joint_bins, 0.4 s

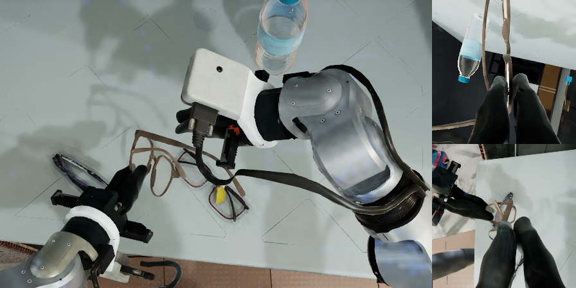R joints -94 -21 32 31 24 69 63, 354 62 279, 20 78 -59, 96 -29 -6, 0. L joints -28 62 -5 -21 69 -53 -32, 328 130 185, 73 -41 -55, 33 91 -25, 3. Camera 158 48 847, 29 -3 -96, -9 -100 0

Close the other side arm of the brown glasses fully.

125 131 132 120 128 143 128 0 121 132 125 127 127 123 123 0
